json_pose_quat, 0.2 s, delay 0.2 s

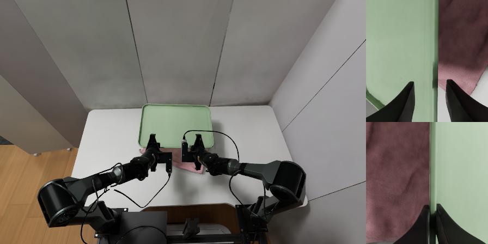R 290 -54 150, 66 27 -70, 74 -2 68, 6. L 281 109 177, 68 -18 -71, -72 2 -69, 34. Camera -105 23 981, 55 -4 -84, -3 -100 2
{"right": {"position": [0.290, -0.054, 0.150], "rotation": [0.163, 0.624, 0.680, 0.348], "gripper": 0.006}, "left": {"position": [0.281, 0.109, 0.177], "rotation": [0.208, -0.622, 0.684, -0.318], "gripper": 0.034}}

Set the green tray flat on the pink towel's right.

{"right": {"position": [0.276, -0.074, 0.141], "rotation": [0.199, 0.684, 0.620, 0.328], "gripper": 0.000}, "left": {"position": [0.236, 0.140, 0.223], "rotation": [0.206, -0.626, 0.683, -0.315]}}
